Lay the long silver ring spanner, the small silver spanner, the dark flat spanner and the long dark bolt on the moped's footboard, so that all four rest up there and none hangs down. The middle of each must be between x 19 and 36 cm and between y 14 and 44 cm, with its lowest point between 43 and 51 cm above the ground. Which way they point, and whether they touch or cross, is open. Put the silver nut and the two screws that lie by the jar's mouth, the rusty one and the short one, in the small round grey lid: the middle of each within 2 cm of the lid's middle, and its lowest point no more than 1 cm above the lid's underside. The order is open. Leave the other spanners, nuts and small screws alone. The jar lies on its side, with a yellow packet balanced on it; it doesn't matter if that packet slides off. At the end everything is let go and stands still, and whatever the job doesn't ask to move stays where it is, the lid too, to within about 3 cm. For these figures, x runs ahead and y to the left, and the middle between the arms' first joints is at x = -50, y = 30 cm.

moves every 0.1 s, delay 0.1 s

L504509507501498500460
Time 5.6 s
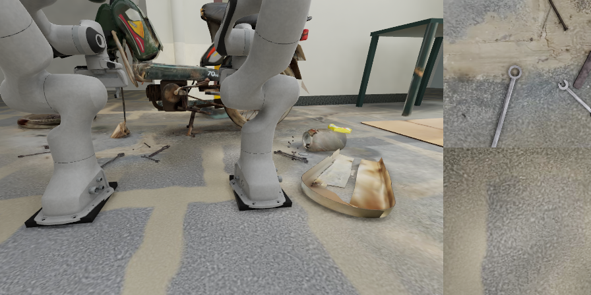C520 R521522497499600499600501509078e532436382 L369523479503600499599498514078e383436367

L509518514501497500460
L516534526502493501472
L524548535503490501494
L531564545504485501509
L535573552504481501500
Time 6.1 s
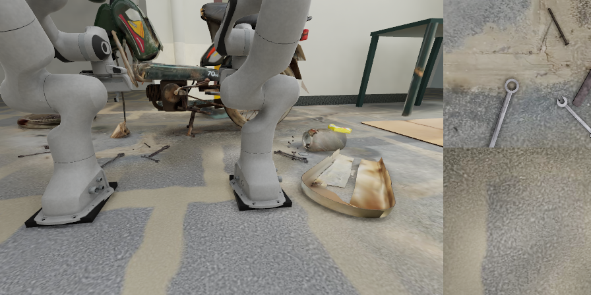C520 R521522497499600499600501509078e532436382 L373531488500600506598499522034e383433378

L536579556505478502500
L536582559505476502500
L531577558504478503500
L527573558504479502500
L523572557504482501500
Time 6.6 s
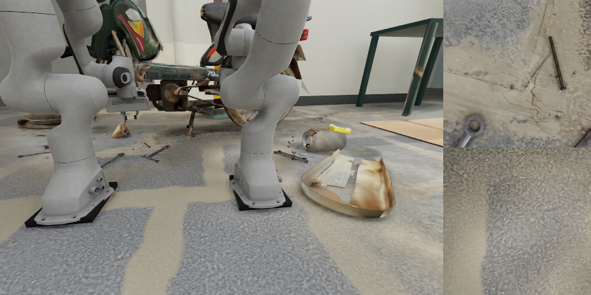C520 R521522497499600499600501509078e532436382 L384556506491599513588501547034e382432412

L521573557504483501500
L517572552503487500500
L515570547502491500500
L511562538501495499500
L508554531
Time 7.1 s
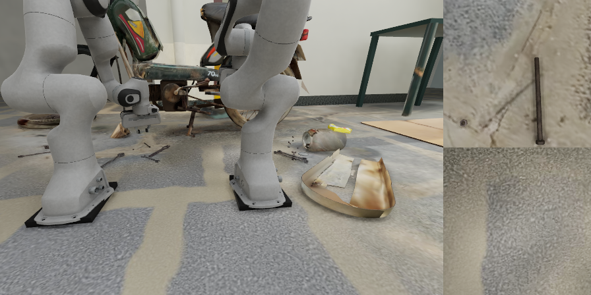C520 R521522497499600499600501509078e532436382 L389578522488598515580501560034e379442441

L505545524
L503537519
L503530514
L503525511
L502518508
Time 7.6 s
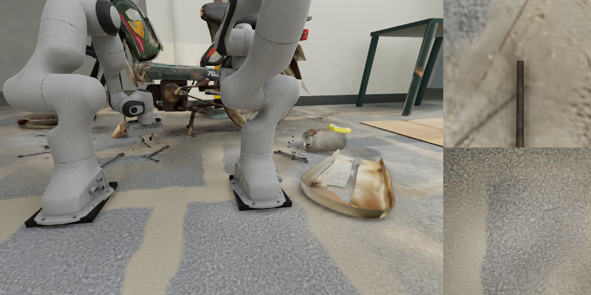C520 R521522497499600499600501509078e532436382 L390590527488598515579501561034e380451454

L502513506
L502508504
L502506503
L502506502
L502506502
